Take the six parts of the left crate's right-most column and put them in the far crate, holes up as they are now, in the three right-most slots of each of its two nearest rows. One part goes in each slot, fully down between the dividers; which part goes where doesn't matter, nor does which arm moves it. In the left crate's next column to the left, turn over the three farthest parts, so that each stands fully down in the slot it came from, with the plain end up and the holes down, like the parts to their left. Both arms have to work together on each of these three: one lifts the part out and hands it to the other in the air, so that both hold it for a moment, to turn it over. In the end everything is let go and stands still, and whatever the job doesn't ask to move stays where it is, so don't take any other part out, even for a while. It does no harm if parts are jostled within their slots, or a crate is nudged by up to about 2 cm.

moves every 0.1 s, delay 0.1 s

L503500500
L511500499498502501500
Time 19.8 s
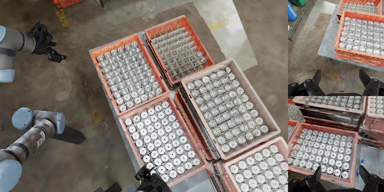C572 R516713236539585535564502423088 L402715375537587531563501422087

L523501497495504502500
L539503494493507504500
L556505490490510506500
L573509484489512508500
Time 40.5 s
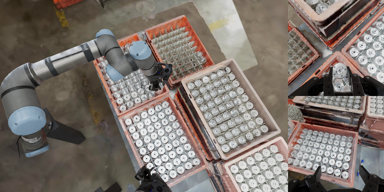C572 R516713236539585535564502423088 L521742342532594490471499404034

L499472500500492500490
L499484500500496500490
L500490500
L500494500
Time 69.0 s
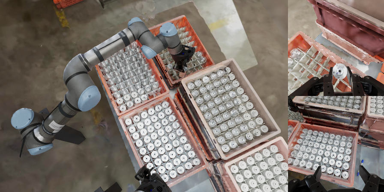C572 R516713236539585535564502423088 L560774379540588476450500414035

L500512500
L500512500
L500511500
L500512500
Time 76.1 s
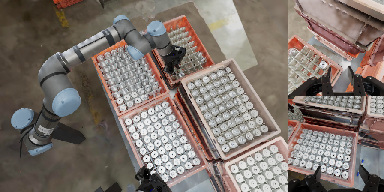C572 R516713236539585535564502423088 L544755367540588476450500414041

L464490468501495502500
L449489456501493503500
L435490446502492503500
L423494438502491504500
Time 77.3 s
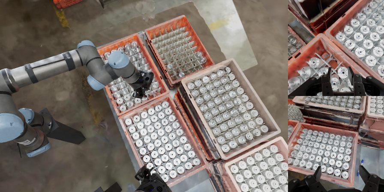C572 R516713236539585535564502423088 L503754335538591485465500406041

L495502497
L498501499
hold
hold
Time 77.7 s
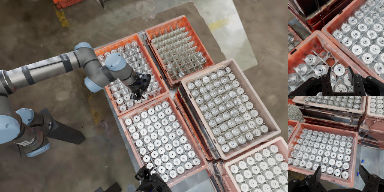C572 R516713236539585535564502423088 L501754333538591486465500406041

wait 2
L501504500
L500508501500498500500
L500509500
L500512500
L500514500500497500500
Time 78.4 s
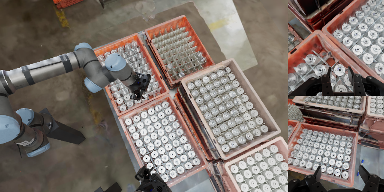C572 R516713236539585535564502423088 L501755333539591486466500406041

L500512500
L500512499
L500512498
L501513498
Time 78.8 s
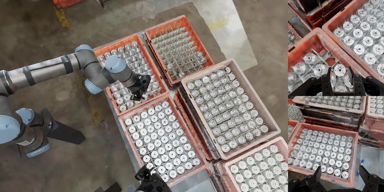C572 R516713236539585535564502423088 L501757333539591487468500405041

L501513497
L501511498
L501511498
L500510499
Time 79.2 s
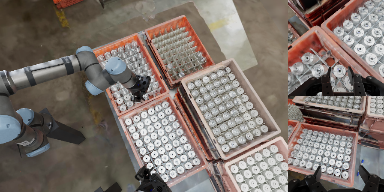C572 R516713236539585535564502423088 L501760333539591487469500405041

L500511499
L500510499
L500510499
L500509499
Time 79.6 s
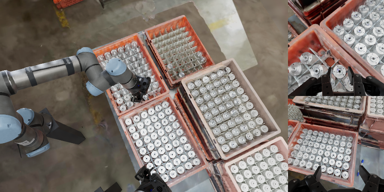C572 R516713236539585535564502423088 L501762333539591487469500405041

L500509500
L500508500
L500508500
L500507500
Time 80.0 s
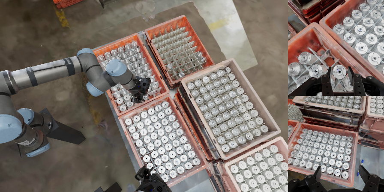C572 R516713236539585535564502423088 L501764333539591487469500405041

L500507500
L500506500
L500505500
L500505500
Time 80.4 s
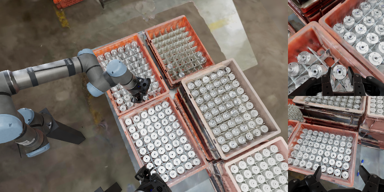C572 R516713236539585535564502423088 L501765333539591487469500405041

L500505500
L500506500
L500505500
L500505500
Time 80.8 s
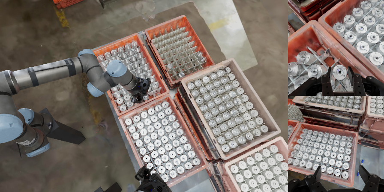C572 R516713236539585535564502423088 L501766333539591487469500405041

L500505500
L500505500
L500504500
L500503500
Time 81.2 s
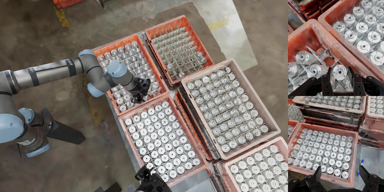C572 R516713236539585535564502423088 L501767333539591487469500405041

L500502500
hold
hold
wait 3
L500500499500500500460
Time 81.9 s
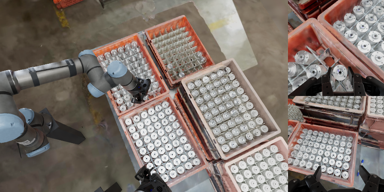C572 R516713236539585535564502423088 L501767333539591487469500405041

L500500499500500500460
L500500499500500500460
hold
L500496500500500500466
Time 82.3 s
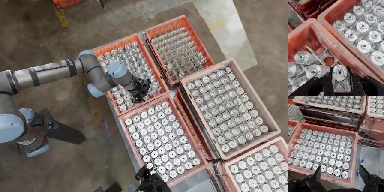C572 R516713236539585535564502423088 L501767333539591487469500405035

L500493500500500500466
L500480500500500500466
L500468500
L500449500
L500435500
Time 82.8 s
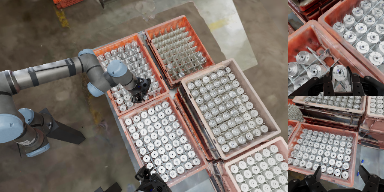C572 R516713236539585535564502423088 L501764332538591487469499405035

L500424500
L500418500
L504416505
L508416509
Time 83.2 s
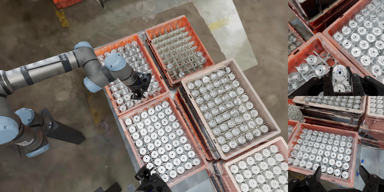C572 R516713236539585535564502423088 L501748333538591487469499405035

L517420518
L524424526
L530430532
L534432535
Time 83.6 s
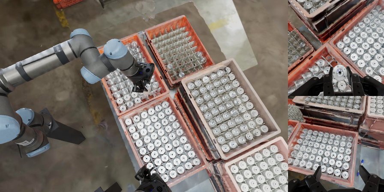C572 R516713236539585535564502423088 L505729336539591487469500405035

L527449528
L518465519
L510480511
L505490506
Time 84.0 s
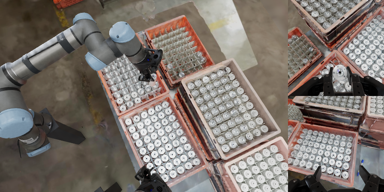C572 R516713236539585535564502423088 L511716343539591487469500405035

L502494503
L501497502
L500498501
hold
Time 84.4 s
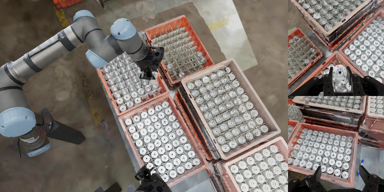C572 R516713236539585535564502423088 L512715344539591487469500405035

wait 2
L506503505
L524515519
L548534540
L574558564500501500490
L564552556
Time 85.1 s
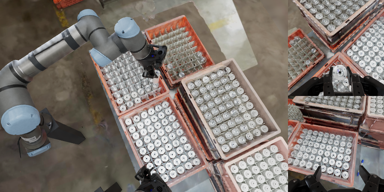C572 R516713236539585535564502423088 L517718348539591487469500405035

L576573570
L581593578500502500490
L565579564
L567596570
